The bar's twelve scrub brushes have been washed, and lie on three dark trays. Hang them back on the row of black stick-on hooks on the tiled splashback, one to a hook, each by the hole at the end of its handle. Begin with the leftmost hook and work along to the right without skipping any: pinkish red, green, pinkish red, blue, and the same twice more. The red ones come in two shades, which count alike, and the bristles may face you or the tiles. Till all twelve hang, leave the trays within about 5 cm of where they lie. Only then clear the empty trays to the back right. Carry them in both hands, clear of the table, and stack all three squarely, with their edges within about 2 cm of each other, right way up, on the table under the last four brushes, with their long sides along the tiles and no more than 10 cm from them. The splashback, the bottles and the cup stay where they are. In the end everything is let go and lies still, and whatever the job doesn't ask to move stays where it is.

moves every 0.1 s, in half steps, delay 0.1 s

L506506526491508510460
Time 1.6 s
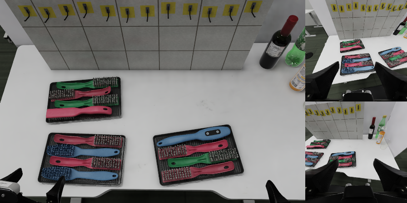C562 R570651278487547587599510509100 L431655284515555582598501482099

L510512552482516520460
L512516575478522526460
L515516582478526526472
L514516585479526523485
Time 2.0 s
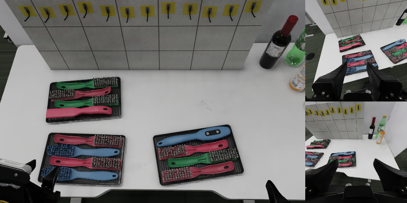C562 R570651278487547587599510509100 L432658292514566574596510473048

L514514585481526523500
L512514585483528522500
L510516584485528521500
L508518585485528521500
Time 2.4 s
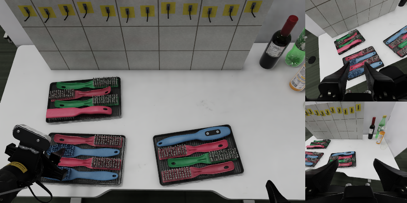C562 R570651278487547587599510509100 L433662304514578561588518456039

L506520586486528519500
L506522586485528517500
L503524585487528516500
L503526585487526516500
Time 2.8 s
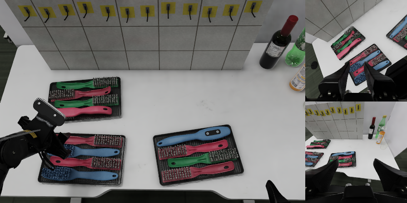C562 R570651278487547587599510509100 L434666317514586549577522440039

L501528584489526515500
L500532582488526513500
L498534582491526514500
L497536581493524514500
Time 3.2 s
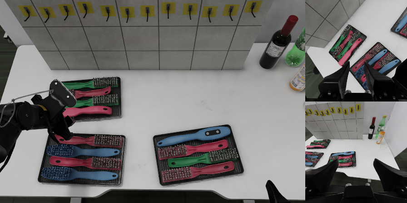C562 R570651278487547587599510509100 L434673330513591539564522427039

L497538579492524512500
L495538579492526512500
L495538579492526512500
L493538576490528513500
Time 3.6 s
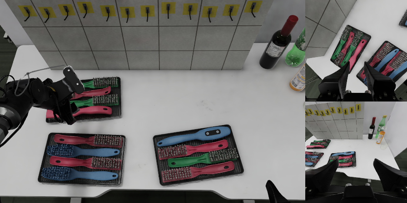C562 R570651278487547587599510509100 L434679343512594532551522417039

L494538571486528514500
L493536569484530513500
L495536569482532514500
L494536567477536513500
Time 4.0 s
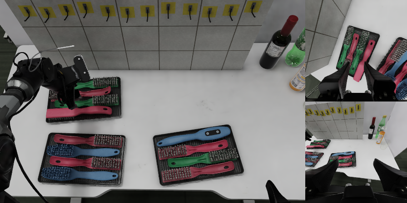C562 R570651278487547587599510509100 L433685357509596525536521409039

L492534561477536513500
L494526539482526509500
L492526524482522509500
L493528520480522508500
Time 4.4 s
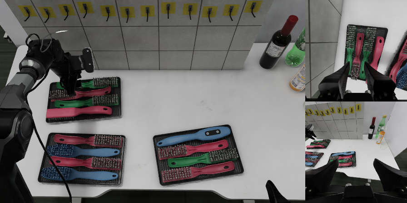C562 R570651278487547587599510509100 L432690368506599515518513402039

L494528517480520508500
L495524509483516507500
L497522499488510503500
L500520496494506500500
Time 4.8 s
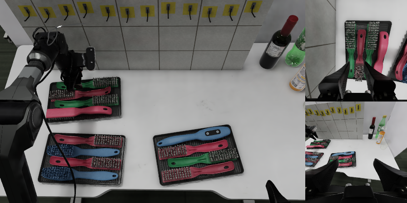C562 R570651278487547587599510509100 L431694372503600506508506401039

L502520495
L502522495
L502526495
L502528495
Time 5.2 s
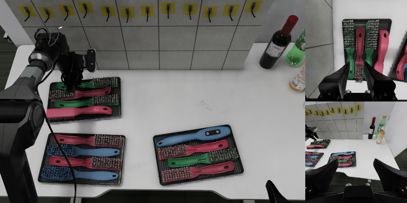C562 R570651278487547587599510509100 L430696371503600504507504400039

L503522497
L501516497
L501510497
L503510497
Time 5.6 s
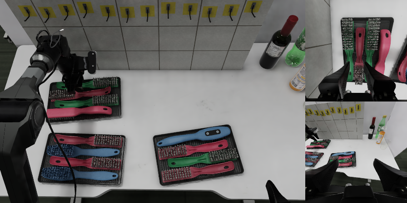C562 R570651278487547587599510509100 L430699371503600504506504400039

L503510497
L503510497
L503508497
L501504497
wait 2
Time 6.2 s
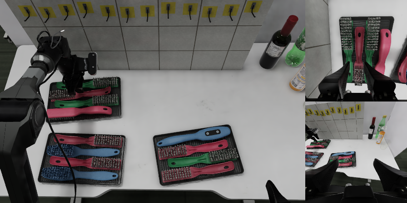C562 R570651278487547587599510509100 L430700371503600503506503400039

hold
L509504494500500500493
L515508488500500500493
L512518491
L507520497
L504518505
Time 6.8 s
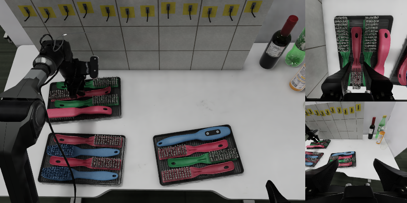C562 R570651278487547587599510509100 L431703369503600502505502400033

L502518506
L503518503
L503516501
L503514501
